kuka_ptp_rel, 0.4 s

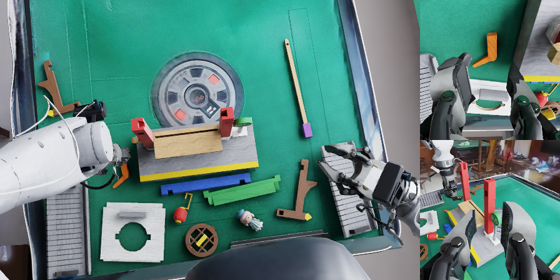R joints -132 -41 112 -126 -54 -39 -20, 307 -195 300, 57 82 7, 82 -58 4, 28. L joints 151 62 -115 -99 -69 23 -20, 383 236 82, 3 -4 -100, 8 -100 4, 37. Camera 216 33 1147, 17 -2 -98, -13 -99 0

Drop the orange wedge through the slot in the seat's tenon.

R: GRIP(28.4)
L: PTP_REL {A1 2.04, A2 -0.67, A3 -1.33, A4 0.81, A5 0.90, A6 0.65, A7 0.63}
L: GRIP(36.8)
